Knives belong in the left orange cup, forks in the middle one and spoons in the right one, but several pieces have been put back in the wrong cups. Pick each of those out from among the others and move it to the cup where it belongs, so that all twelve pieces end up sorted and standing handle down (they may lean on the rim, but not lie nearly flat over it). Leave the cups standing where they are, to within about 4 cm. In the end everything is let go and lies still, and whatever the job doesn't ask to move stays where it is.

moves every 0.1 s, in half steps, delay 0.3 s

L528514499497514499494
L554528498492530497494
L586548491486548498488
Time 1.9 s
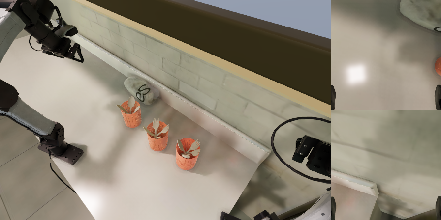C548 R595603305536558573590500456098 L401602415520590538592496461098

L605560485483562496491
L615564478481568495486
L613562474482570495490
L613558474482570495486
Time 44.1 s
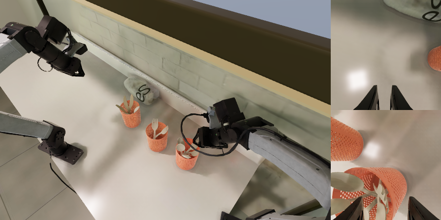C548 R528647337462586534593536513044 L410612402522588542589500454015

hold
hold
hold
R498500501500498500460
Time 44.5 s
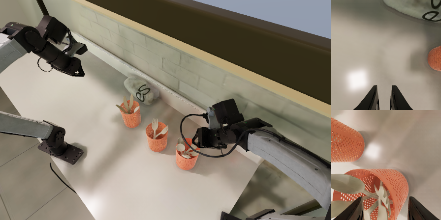C548 R528647337462586535592536513044 L410612402522588542589500454015

R498500501500498500460
R500500500500498500477
hold
hold
hold
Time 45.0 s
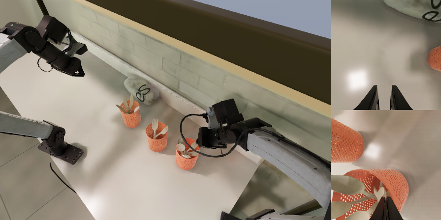C548 R527647337462586535592536513002 L410612402522588542589500454015

R508478494500500491498
R517460488502500484498
R526434491502500479498
R533414494506500478498
R537410495502500479498
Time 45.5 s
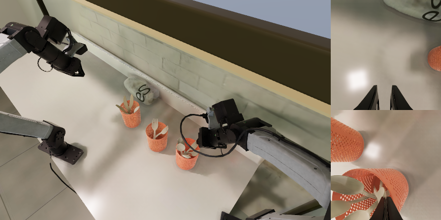C548 R528646337464587534593534512002 L410613402522588542589500454015

R541420489497500479499
R540416482497500477498
R539412479495498474498
R533394481496500471498
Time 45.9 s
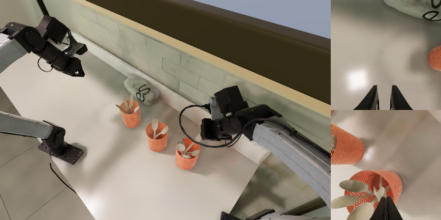C548 R531632339470588538595527514002 L410613402522588542589500454015

R532384484500500470499
R507386490506502478499
R483392496511504484499
R439426510512506488498
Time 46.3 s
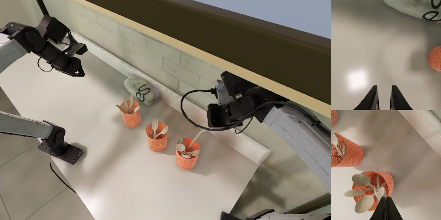C548 R534613340479588542598517514002 L410613402522588542589500454015

R406452526514510492499
R388506534505512487499
R386540544501516482499
R411558541498516481499
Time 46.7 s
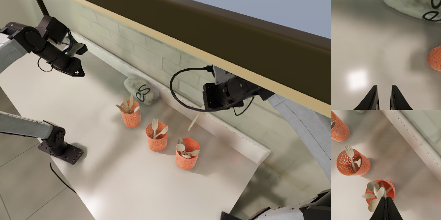C548 R523597342481585550597511520002 L410613402522588542589500454015

R434558533497516484499
R474526520500514491499
R495496513505512498499
R508480508507510501499
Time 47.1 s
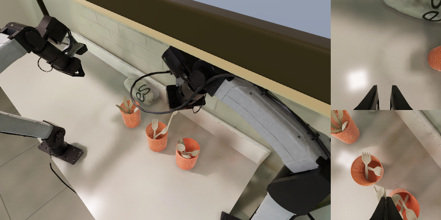C548 R504608347490588546598502519002 L410613402522588542589500454015

R508480503506508499499
R508484503506506499499
R507486501506506499499
R506492499
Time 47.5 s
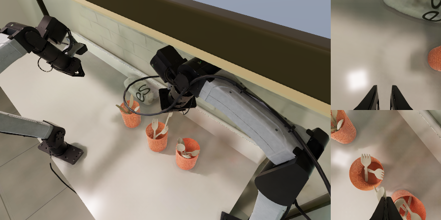C548 R502609349492588546599501516002 L410613402522588542589500454015

R505492498
R503494497
R503494497
R503494497
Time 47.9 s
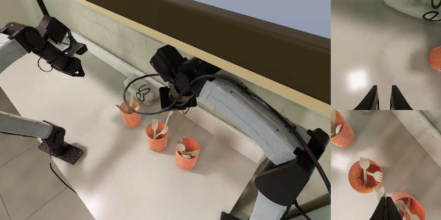C548 R503608349494587548599500513002 L410613402522588542589500454015

R503494497
R503494497
R501496497
hold
hold
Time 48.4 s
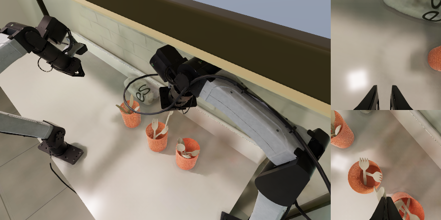C548 R503608349494587549599500513002 L410613402522588542589500454015

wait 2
R489508509503500503499
R479516518508500508499
R472542521508500508499
R468562521508500508499
R465572520507500506499
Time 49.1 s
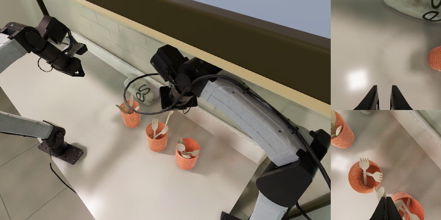C548 R503608349493587550599500513002 L410613402522588542589500454015

R464574518508502508499
R464576518508502508499
R466580517505502507499
R470572516505502507499
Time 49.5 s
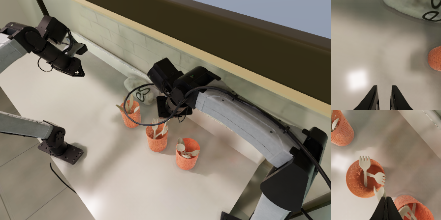C548 R500621350493587549599500514002 L410613402522588542589500454015

R472570515506502504499
R477564512
R482560508503502501499
R489540509500502500499
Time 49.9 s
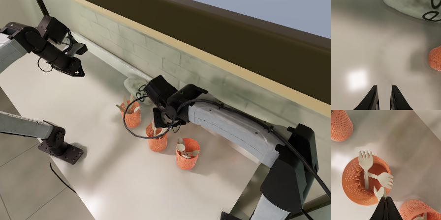C548 R497632350493587549599501514002 L410613402522588542589500454015

R494528507497502497499
R496524506
R496524506
R496522506497502497516
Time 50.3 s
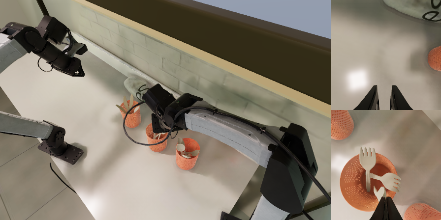C548 R495636350492586550599501514002 L410613402522588542589500454015

R496522506497502497516
R496522506497502497512
R498518505
R498508505
R499500503
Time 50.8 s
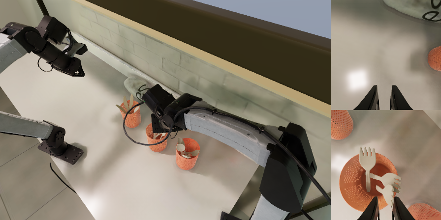C548 R495638350493587549599501513016 L410613402522588542589500454015

R499496503
hold
hold
hold
